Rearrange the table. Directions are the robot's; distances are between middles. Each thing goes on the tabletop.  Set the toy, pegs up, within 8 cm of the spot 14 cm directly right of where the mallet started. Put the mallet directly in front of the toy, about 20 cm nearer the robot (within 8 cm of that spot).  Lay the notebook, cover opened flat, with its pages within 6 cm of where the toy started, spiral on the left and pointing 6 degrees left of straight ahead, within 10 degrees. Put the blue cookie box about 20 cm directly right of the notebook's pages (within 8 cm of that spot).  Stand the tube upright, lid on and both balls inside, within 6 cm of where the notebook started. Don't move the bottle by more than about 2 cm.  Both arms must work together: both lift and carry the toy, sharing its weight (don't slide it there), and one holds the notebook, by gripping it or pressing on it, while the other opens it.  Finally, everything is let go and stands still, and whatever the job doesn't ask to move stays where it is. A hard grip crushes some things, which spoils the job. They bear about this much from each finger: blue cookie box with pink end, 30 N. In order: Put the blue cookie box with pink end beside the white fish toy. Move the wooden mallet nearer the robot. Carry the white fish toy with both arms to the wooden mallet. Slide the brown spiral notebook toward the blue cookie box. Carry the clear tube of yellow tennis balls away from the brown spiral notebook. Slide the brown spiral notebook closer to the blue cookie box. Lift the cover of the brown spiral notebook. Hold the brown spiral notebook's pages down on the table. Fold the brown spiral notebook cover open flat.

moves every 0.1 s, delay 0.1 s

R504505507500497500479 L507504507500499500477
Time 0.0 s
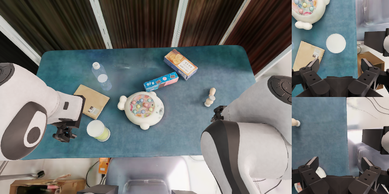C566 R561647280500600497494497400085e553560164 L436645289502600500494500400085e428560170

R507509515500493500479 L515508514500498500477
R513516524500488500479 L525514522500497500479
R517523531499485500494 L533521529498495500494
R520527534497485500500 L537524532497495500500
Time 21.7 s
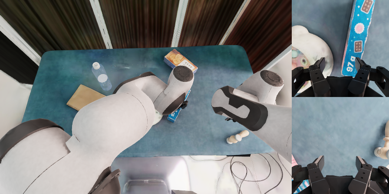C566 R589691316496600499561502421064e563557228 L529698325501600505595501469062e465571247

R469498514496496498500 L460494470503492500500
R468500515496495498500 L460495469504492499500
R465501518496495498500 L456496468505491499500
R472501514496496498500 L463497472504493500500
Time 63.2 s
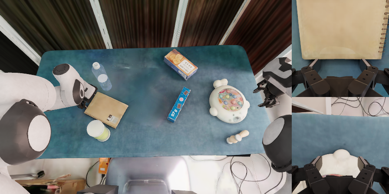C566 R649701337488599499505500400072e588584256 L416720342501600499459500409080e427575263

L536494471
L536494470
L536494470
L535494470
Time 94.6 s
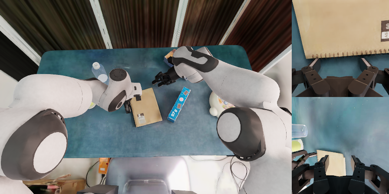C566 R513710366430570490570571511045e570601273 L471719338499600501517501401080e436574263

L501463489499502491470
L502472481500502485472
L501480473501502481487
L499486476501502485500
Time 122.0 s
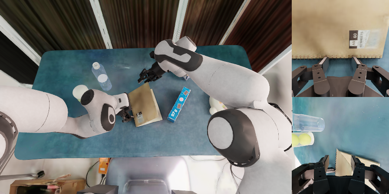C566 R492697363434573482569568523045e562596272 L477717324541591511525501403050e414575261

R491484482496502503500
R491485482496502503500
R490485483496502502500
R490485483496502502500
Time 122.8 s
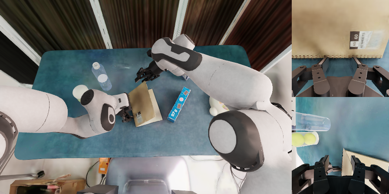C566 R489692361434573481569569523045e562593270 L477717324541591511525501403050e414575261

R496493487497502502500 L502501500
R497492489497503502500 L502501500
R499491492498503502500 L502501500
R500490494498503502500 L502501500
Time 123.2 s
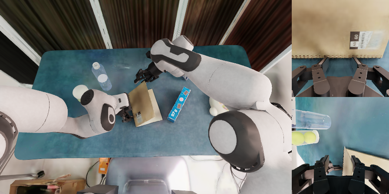C566 R488693359434572480569569522045e561593270 L477717324541591511525501403050e414575261

R500489494498503502500 L502501500
R500489494498503502500 L502501500
R500489494498503502500 L502501500
R500489494498503502500 L502501500
R500489494498503502500 L502501500
R501491494499502501500 L502501500
R503493495 L502501500
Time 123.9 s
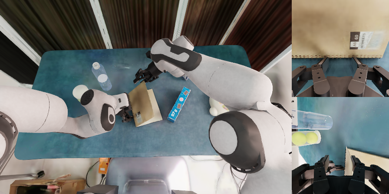C566 R487692359432571480568570520045e562592269 L476717324540591511526501403050e414575261

R503496497 L502501500
R502499499 L502501500
L503501500
L503501500
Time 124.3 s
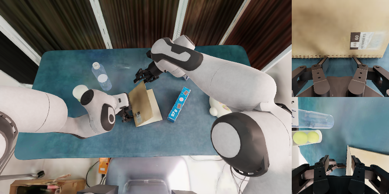C566 R488690358433571480568570520045e562590268 L476717324540591511526501403050e414575261

L503501500
L503501500
L503501500
L503501500
L503501500
L503501500
L503501500
L503501500
L503501500
L503501500
L503501500
L502501500
L503501500
L503501500
L503501500
L503501500
L503501500
R506494502 L503501500
R513487504 L503501500
R522477506 L500492499
R530467507 L498483498
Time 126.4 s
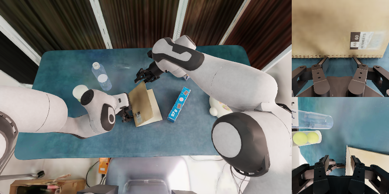C566 R490690359432571482569570519045e563590268 L476717324540591511526501403050e414574260

R531465505499499501460 L500471497499499502500
R530468503499498500460 L502460494499499504500
R525482500499498500460 L507451490499498509500
R520496498499498500470 L511446486499497514500
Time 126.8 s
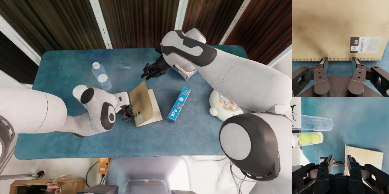C566 R499682362431571483568571519016e565588266 L479711325541591512525502403050e417571257

R515504496499498500484 L511450483500497516500
R516514494499497500500 L513450480500497519500
R517521493499497500500 L511451479501497520500
R519528492499497501500 L509451479501496521500
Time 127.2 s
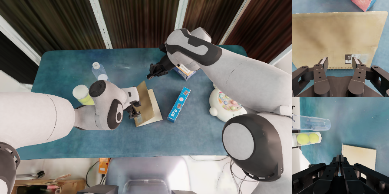C566 R503684362432571483569570518002e567588266 L487699323528595512524505403050e430562245

R515523494499497501500 L501462484501496516500
R516526496500497501499 L503463486501496515500
R517529497 L506464488501496515500
R518530497 L509466489500495514500
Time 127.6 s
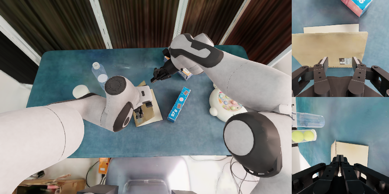C566 R508691360432571481568571517002e569590267 L492688320514598513524510403050e438557234

R517533497 L519469493500495513500
R514535496 L526472495501496512500
R510530497 L522479497500496510500
R502528497 L528487500500496507500
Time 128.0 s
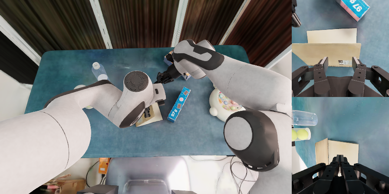C566 R512700359431570481568571517002e571593269 L501680319503599515524514404050e441556231

R495527497 L533496503499497505500
R493523497 L530502503498497503500
R487524496501497499499 L532508504497497501500
R482525496501497499499 L531510506497497501500
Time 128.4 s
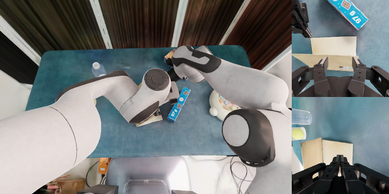C566 R511706357431570481568571517002e571596271 L510678321500599517523516404050e442558235

R482524497501497499499 L524514506497496501500
R484522498502497499499 L518517505497496502500
R489518499 L508522502498497502500
R494515500 L501524501498497502500
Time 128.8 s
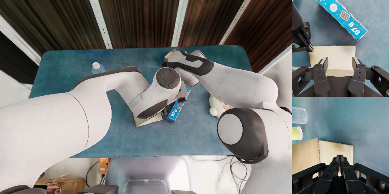C566 R507712356432570481568571517002e569599272 L517683323500599515523515404050e444562243

R496514501 L497525499499497502500
R497513501 L496525499499497501500
R497511501 L497522499500497500500
R497508502 L497520499500497500500
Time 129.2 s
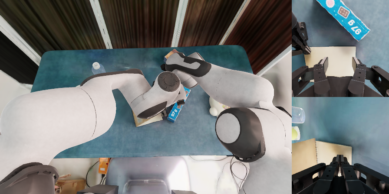C566 R506715356432570481568571517002e569600273 L517691322499599514523513404050e444565248

R497506502 L492513498500497500500
R498504503 L487506496500497500500
R498504503 L482500494501497501500
R498504503 L478497493501497501500
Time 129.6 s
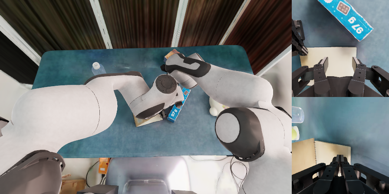C566 R506716355432570481568571517002e569601273 L515696323500599513524512404050e444566251

R498504503 L473492490
R498504503 L468487489
R498504503 L458478487501498500500
R499504503 L450471484500499499500
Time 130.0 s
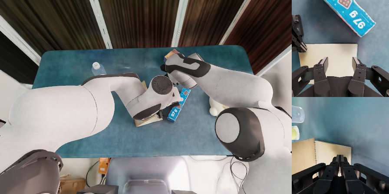C566 R506716356432571481568571519002e569601273 L511696322500599512525512404050e443565249

R499504503 L456472483
R500504502 L450473480499499501500
R500504502 L448477477498499501500
R500504501 L455482478
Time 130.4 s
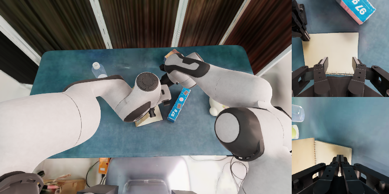C566 R505716356432571481568570520002e569601273 L501690321503599510525509404050e440560241

R500504501 L450486478498499502500
R500504501 L447490477497498502500
R500504501 L453492478497498501500
R500504501 L449496477497498502500
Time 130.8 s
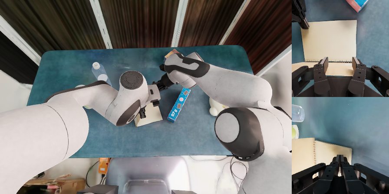C566 R505716356432571481568570520002e569601273 L490688318504600507525506403050e439557233

R501504501 L446499477497499502500
R501504501 L453500479497499502500
R500504501 L451505479497498502500
R501504501 L449510478496498501500
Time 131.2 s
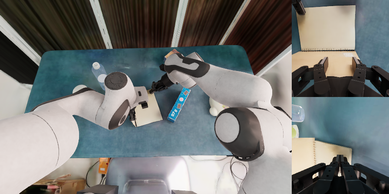C566 R505716356432571481568570520002e569601273 L479689315504600504525503403050e438555229

R501504501 L456510479497498501500
R500504501 L456516480498498500500
R500504501 L458520481
R501504501 L465518482500498499500
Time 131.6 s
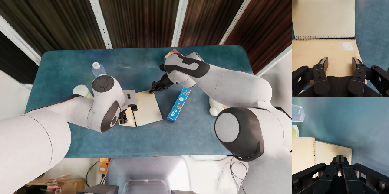C566 R505716356432571481568570520002e569601273 L469694312505600502525500403050e437555228

R501504501 L467525483
R501504501 L469531484500498497500
R501504501 L477526487499498497500
R501504501 L480529488499499497500
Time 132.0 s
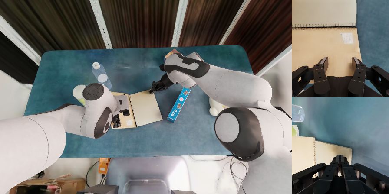C566 R505716356432571481568570520002e569601273 L461701309506600503525502403050e435556231

R501504501 L483529489499499497500
R501504501 L486522491
R501504501 L487521491
R501504501 L488518492
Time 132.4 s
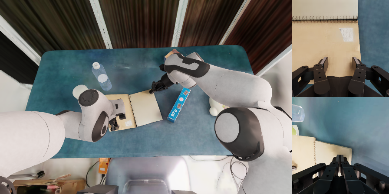C566 R505716356432571481568570520002e569601273 L458707308509600503526501403050e433558237

R501504501 L490517493
R501504501 L491516493
R501504501 L494512492
R501504501 L496511492499497499500
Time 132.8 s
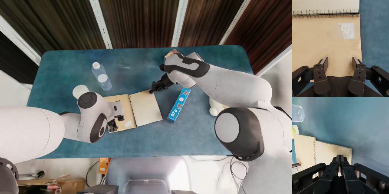C566 R505716356432571481568570520002e569601273 L456712308509600503524501403050e431560241

R501504501 L497509493499497499500
R501504501 L497509493500497499500
R501504501 L496509494
R501504501 L495510494
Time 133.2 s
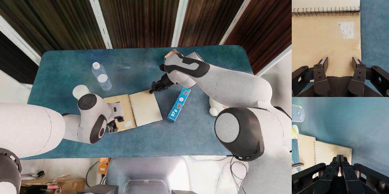C566 R505716356432571481568570520002e569601273 L456714308510599503524501403050e430561244

R501504501 L496510493
R501504501 L497507493
R501504501 L498504493
R501504500 L498503493499497500500
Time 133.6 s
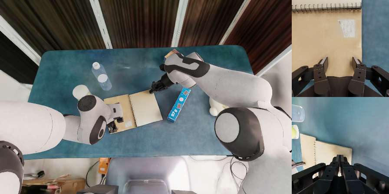C566 R505715356432571481568570520002e569601273 L456716307510599503524501403050e429562246

R501504500 L498503493499497500500
R501504500 L498503493499497500500
R501504500 L498503493499497500500
R501504500 L498503493499497500500
R501504500 L498503493499497500500
R501504500 L498503493499497500500
R501504500 L498503493499497500500
R501504500 L498503493499497500500
R501504500 L498503493499497500500
R501504500 L498503493499497500500
R502493501500501498540 L498494493499497500536
R504483501500501496540 L498485494499497500536
R509462500501501492540 L498470498499499501533
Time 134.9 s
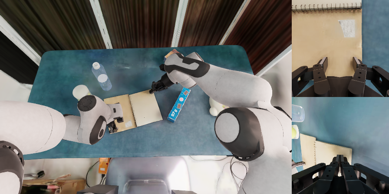C566 R505715356432571481568570521014e569600273 L456716307511599503524501403063e429561245

R515444497502502487540 L496455503499500502522
R526428489502502483540 L493445515499505504510
R535419479502503481540 L490439525499509507500
R531437474500502484537 L490453519499507506500
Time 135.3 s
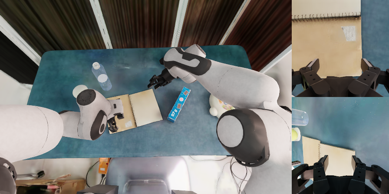C566 R508702361440578485575562524059e567592269 L457705312509600503519501402085e431559239

R543448462499503484526 L491457524499509506500
R553458454498504484515 L491460528498512507500
R558469451498505485500 L492466526497511506500
R559473451498506487500 L491470524497509505500
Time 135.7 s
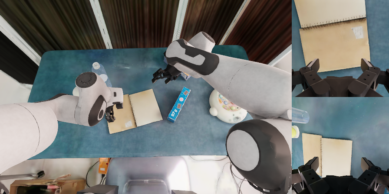C566 R520689356450586489582551525085e566579259 L456694322504600502509502400085e432557234

R556476451498506488500 L491475519498507505500
R543481458498505491500 L491484510498505504500
R541482460498505491500 L492492502498503502500
R541483460499505491500 L493497497497501501500
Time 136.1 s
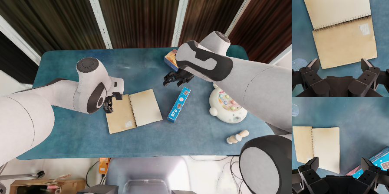C566 R533684349457590490587544522085e566571250 L455687328501600503502503400085e432557234

R545482459499505490500 L493499495497501501500
R539483463499505492500 L493500494497500501500
R540482462500505492500 L494499495
R542481461500505491500 L494499495
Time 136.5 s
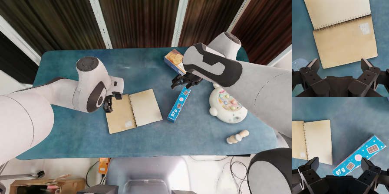C566 R543682344463592491590538520085e566566244 L455688328501600502502502400085e432557234

R546481459500505490500 L494499495
R538483463500505492500 L494499495
R539482462501505492500 L494499495
R541482460501505492500 L495499496
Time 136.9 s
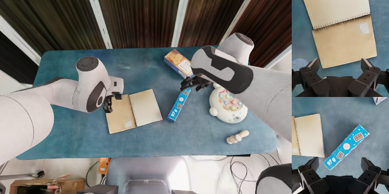C566 R554679339469595493593532518085e565562238 L455688327500600501502501400085e432557234

R545482458501505491500 L497498498
R537484462501504493500 L499498499
R538483461501504492500 L501498499
R539483460501504492500 L502498499
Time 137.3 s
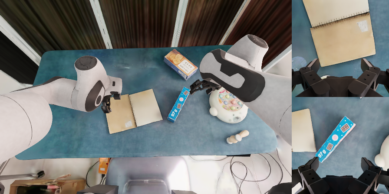C566 R565676334476597494596525516085e564559232 L453688327500600500502500400085e432557234

R543482458501504491500 L502499499
R535484462501504493500 L502499499
R536484461501504493500
R538484460502504493500
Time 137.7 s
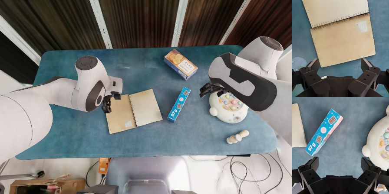C566 R575673328482598496597518514085e564557227 L454688327500600500502500400085e432557234

R542483458502504492500
R534485461501504493500
R535484460501504493500
R533484461501504493500
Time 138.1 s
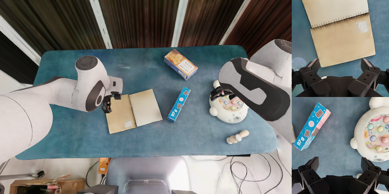C566 R587670323489599497599511512085e563555222 L454688327500600500502500400085e432557234

R533485461502504494500
R530486462502504494500
R522489466501504496500
R517490469501503496500
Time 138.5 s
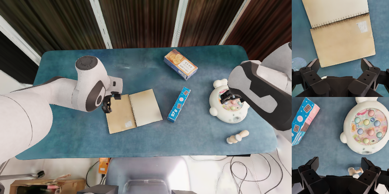C566 R596667319495600498599506510085e562554218 L454688327500600500502500400085e432557234

R514491471501503497500
R513491472501503497500
R512492472501503497500
R511492473501503497500
